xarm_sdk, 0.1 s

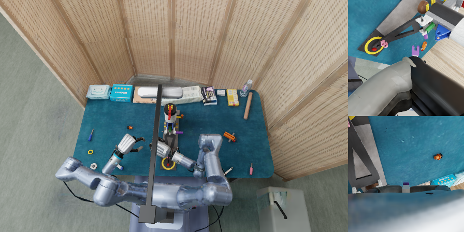R 306 78 201, 57 30 -77, 1 93 36, 9, tips -8 105 110, -23 112 142, -29 85 92, -45 83 82, -60 78 70. L 283 155 230, 20 -78 -60, 68 -33 65, 34, tips -2 92 117, 16 120 144, 19 65 66, 34 65 59, 50 71 53. Camera -83 -48 1322, 46 2 -89, 5 -100 0
right.set_servo_cartesian([305.9, 78.1, 200.8, 154.7, 31.9, 165.6])
right.set_gripper_position(82)
right.move_thumb(-7.8, 105.4, 110.0)
right.move_index(-22.6, 112.3, 141.7)
right.move_middle(-29.5, 84.8, 92.0)
right.move_ring(-45.0, 82.8, 82.1)
right.move_little(-60.0, 78.1, 70.3)
left.set_servo_cartesian([282.7, 154.7, 230.4, 132.4, 28.0, 37.4])
left.set_gripper_position(302)
left.move_thumb(-2.0, 92.2, 116.6)
left.move_index(15.9, 120.4, 144.3)
left.move_middle(18.7, 65.1, 66.2)
left.move_ring(33.8, 65.4, 59.1)
left.move_little(50.0, 71.2, 53.3)

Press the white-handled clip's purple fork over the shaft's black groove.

right.set_servo_cartesian([315.4, 68.1, 187.1, 160.3, 35.2, 168.2])
right.set_gripper_position(0)
right.move_thumb(-7.9, 105.3, 110.1)
right.move_little(-60.1, 78.1, 70.3)
left.set_servo_cartesian([268.4, 173.5, 216.6, 132.9, 27.8, 37.9])
left.set_gripper_position(359)
left.move_thumb(-2.2, 92.6, 115.8)
left.move_index(15.9, 120.2, 144.2)
left.move_middle(18.6, 65.1, 66.1)
left.move_little(49.9, 71.3, 53.2)
